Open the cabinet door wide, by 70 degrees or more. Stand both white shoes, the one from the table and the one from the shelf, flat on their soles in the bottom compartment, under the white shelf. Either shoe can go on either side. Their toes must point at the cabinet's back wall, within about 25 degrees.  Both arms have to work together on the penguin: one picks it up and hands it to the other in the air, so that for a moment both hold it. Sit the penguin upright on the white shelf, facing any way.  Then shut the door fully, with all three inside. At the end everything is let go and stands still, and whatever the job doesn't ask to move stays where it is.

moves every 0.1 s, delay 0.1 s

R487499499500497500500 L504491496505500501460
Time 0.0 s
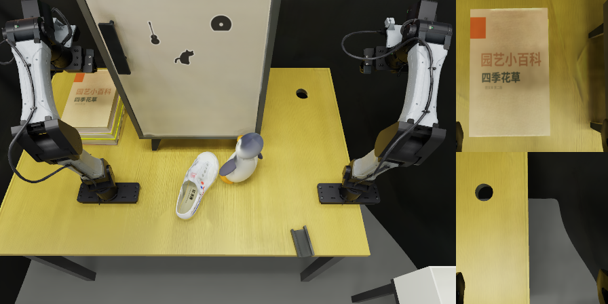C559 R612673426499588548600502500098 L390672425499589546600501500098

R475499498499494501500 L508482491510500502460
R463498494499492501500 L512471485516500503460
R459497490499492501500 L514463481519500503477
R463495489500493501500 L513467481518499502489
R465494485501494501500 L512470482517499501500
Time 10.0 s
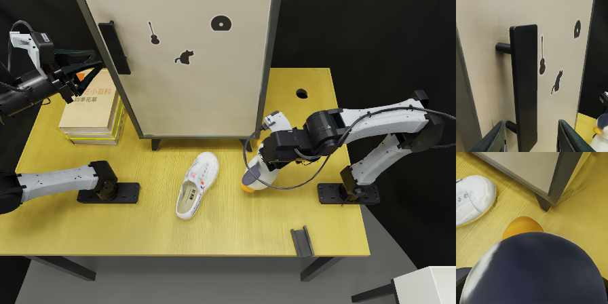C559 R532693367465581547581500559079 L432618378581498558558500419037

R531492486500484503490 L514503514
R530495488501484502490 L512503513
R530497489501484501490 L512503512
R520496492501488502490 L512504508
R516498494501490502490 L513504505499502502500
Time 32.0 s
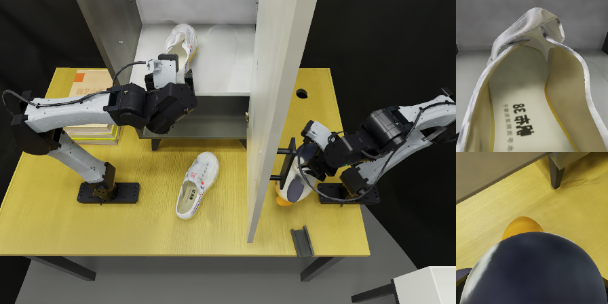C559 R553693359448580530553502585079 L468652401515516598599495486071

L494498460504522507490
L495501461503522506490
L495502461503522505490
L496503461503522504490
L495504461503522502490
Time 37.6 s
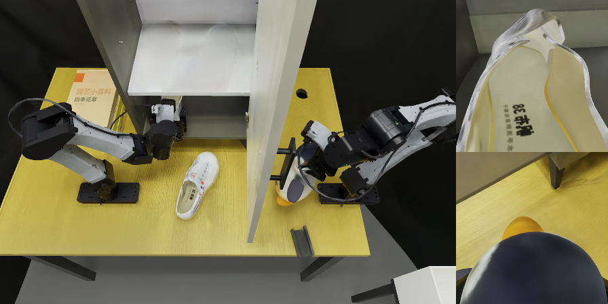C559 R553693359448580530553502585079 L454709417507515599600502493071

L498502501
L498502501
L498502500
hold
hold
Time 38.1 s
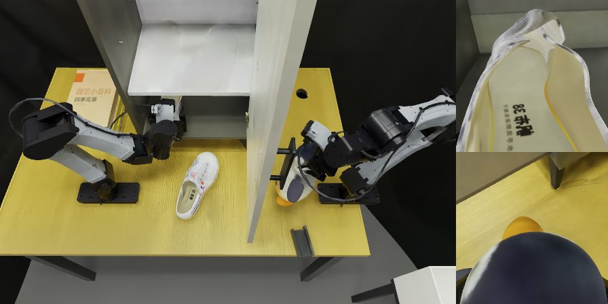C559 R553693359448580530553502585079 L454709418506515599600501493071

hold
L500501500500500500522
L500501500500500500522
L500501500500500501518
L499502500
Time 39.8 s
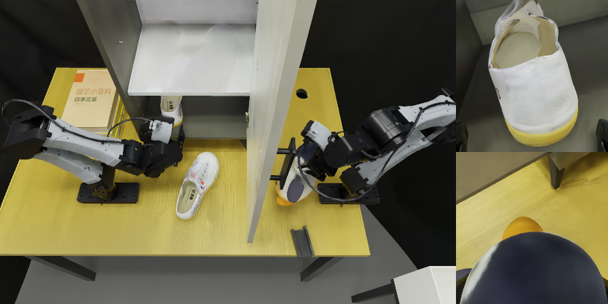C559 R553693359448580530553502585079 L452710400513519597597519483091

L517480479499510500500
L519485484499510506500
L519490485498511512500
L519494485498512517500
L520495484498513519500
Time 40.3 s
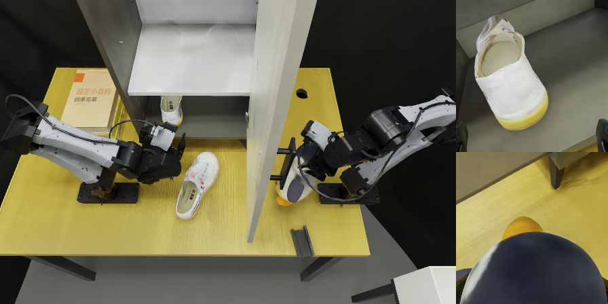C559 R553693359448580530553502585079 L456706393524521595591530470091

L520496483498514520500
L519496482498515520500
L519496481499515520500
L518496481499515521500
L517496481499515521500
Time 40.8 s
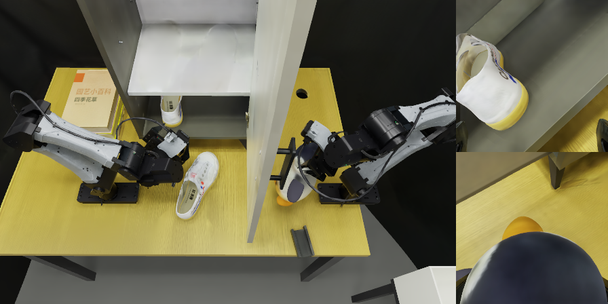C559 R553693359448580530553502585079 L460706387531529590572555457091

L516496481499516520500
L515496480500516519500
L514496479500516520500
L514496479500516521500
L514495479500516520500
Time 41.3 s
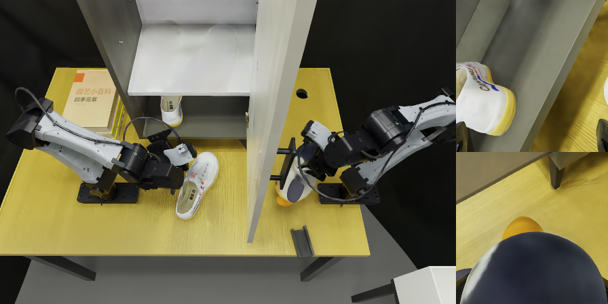C559 R553693359448580530553502585079 L463706381537538585543574448091

L512495479500517519500
L511496478500517519500
L510496478501517519500
L510496477501517519500
L509496478501517519500
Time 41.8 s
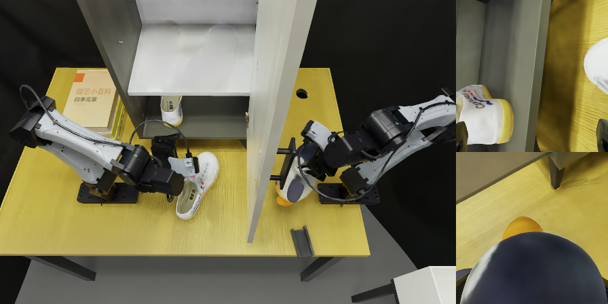C559 R553693359448580530553502585079 L465706375540546579509584446091

L509496478501517519500
L508497478501518519500
L507498477501518519500
L507499477501518519500
L507500477501518519500
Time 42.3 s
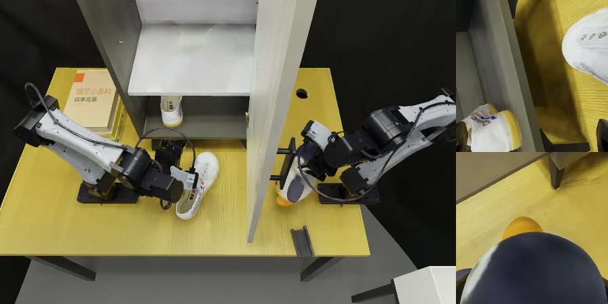C559 R553693359448580530553502585079 L465707369542554573474584452091

L506501477501518519500
L505501476501519519500
L505502476501519518500
L505503476501519518500
L505505476501519519500
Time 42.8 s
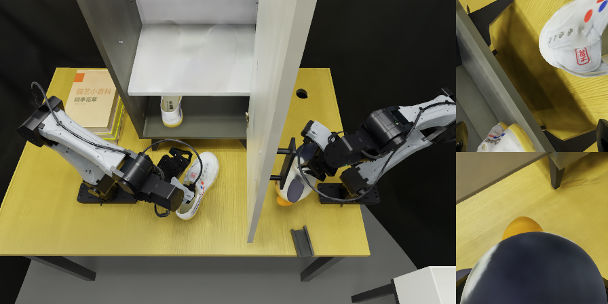C559 R553693359448580530553502585079 L466709362541562567444575465091

L504505476501519519500
L504507476501519519500
L504507476501519518500
L503508476500519519500
L502509476500520519500
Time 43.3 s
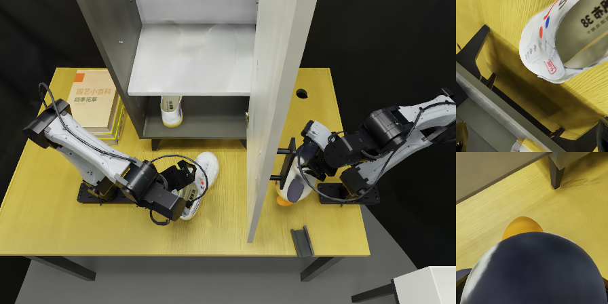C559 R553693359448580530553502585079 L466713356538569562420558484091

L502509475500520519500
L501510474500521519500
L501510474500520518500
L500510475500521518500
L499510475500521518500
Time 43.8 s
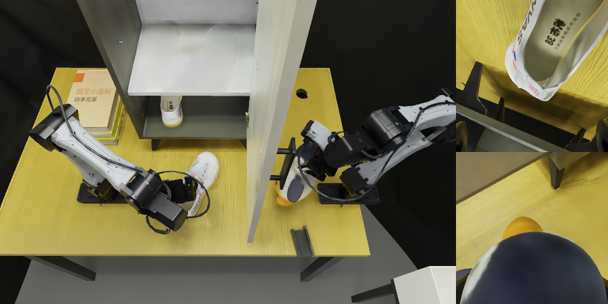C559 R553693359448580530553502585079 L466718350534575556407536507091

L499510475500521519500
L499509476499520518500
L498508477499518516500
L498505479498515513500
L499502483498511509500
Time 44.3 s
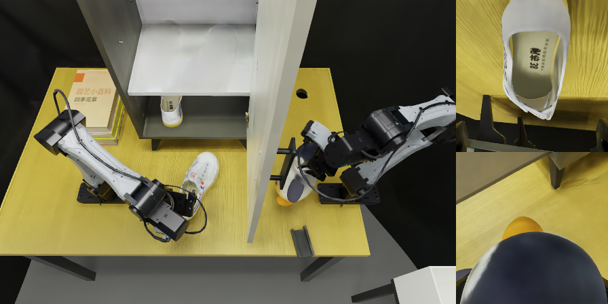C559 R553693359448580530553502585079 L464722344528580553406513530091

L500502485497509507500
L500502485497509507500
L499503484498509508500
L499503483498510508500
L499502484497509507500
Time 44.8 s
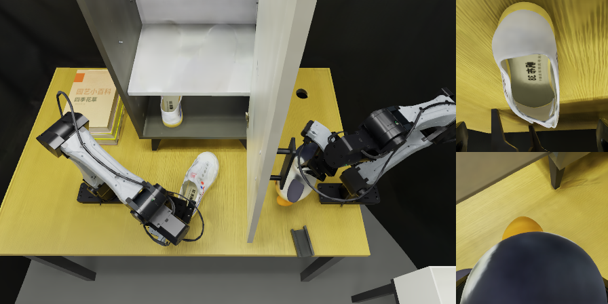C559 R553693359448580530553502585079 L463724342525582551409503540091

L500500487497506504500
L501499488497504502500
L501498489497502501500
L502498490497502501500
L502497490496501500500
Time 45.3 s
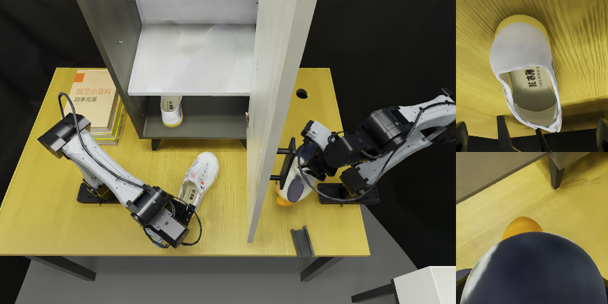C559 R553693359448580530553502585079 L463725340524583550411498545091

L501498490496501500500
L501498492497501500500
L500499495
L500499498
hold
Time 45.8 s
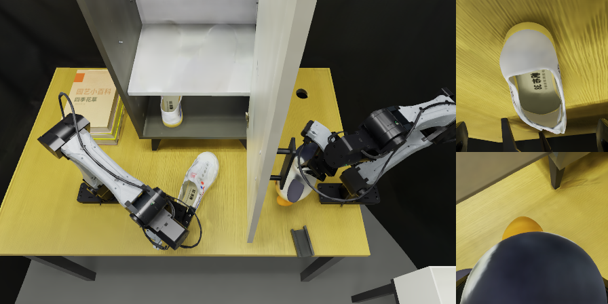C559 R553693359448580530553502585079 L463725338524585547411500546091

hold
hold
L502508504504498498506
L503516508508497497506
L504524513512495495500
L503526517514495494500
